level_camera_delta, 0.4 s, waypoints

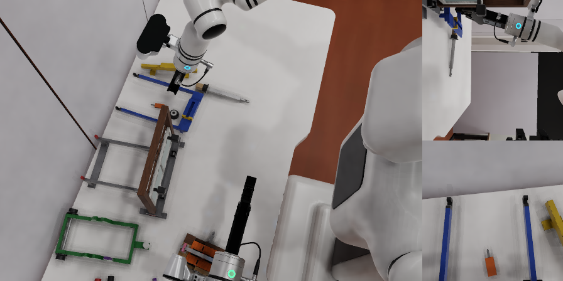R -93 912 512, -26 96 9, 36 1 93, 6. L 74 759 212, 28 0 96, 1 -100 0, 20. Camera 949, 0 93 37, 100 0 0

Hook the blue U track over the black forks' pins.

R544453491483503510494 L500500500500500500501
